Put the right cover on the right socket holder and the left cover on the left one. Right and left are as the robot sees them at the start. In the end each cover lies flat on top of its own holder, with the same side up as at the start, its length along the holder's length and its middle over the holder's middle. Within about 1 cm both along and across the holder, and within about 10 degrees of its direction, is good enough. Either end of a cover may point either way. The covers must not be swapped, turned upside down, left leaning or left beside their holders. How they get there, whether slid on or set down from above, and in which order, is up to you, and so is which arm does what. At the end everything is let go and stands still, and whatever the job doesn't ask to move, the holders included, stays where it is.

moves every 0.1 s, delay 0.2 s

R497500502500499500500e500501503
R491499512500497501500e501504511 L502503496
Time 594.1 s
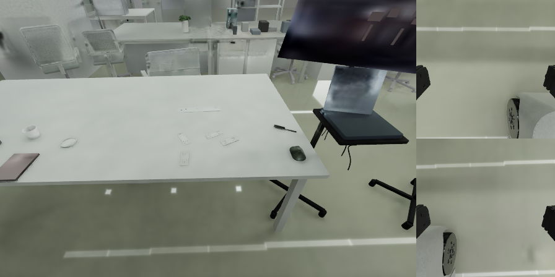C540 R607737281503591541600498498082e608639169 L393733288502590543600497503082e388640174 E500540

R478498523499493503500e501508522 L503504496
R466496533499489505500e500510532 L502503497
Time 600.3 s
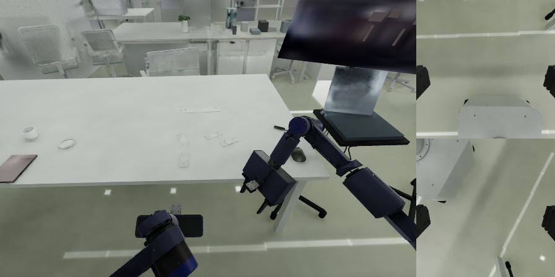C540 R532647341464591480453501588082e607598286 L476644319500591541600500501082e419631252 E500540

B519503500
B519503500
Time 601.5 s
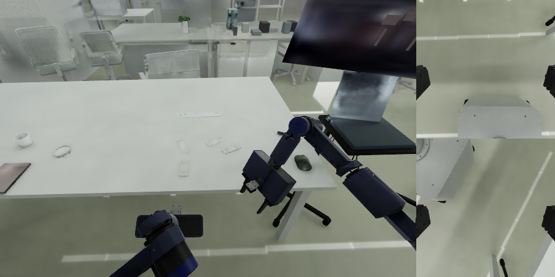C540 R532647341464591480453501588082e607598286 L476644319500591541600500501082e419631252 E500540

B519503500
B519503500
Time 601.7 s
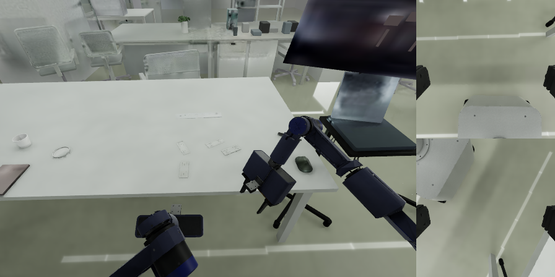C540 R532647341464591480453501588082e607598286 L476644319500591541600500501082e419631252 E500540

B519503500
B519503500
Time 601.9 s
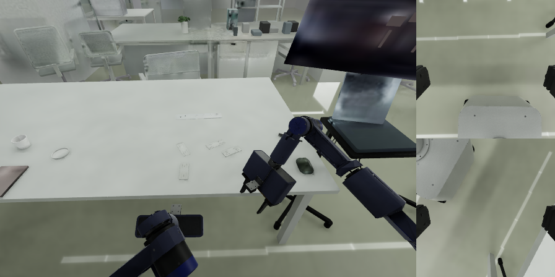C540 R532647341464591480453501588082e607598286 L476644319500591541600500501082e419631252 E500540

B519503500
B519503500
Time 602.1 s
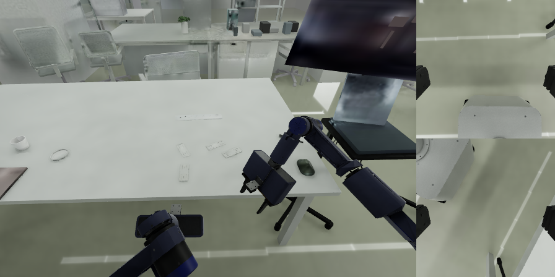C540 R532647341464591480453501588082e607598286 L476644319500591541600500501082e419631252 E500540

B519503500
B519503500
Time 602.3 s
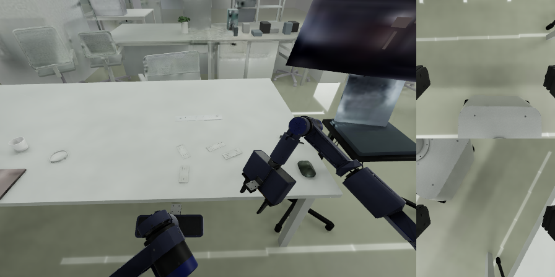C540 R532647341464591480453501588082e607598286 L476644319500591541600500501082e419631252 E500540

B519503500
B519503500
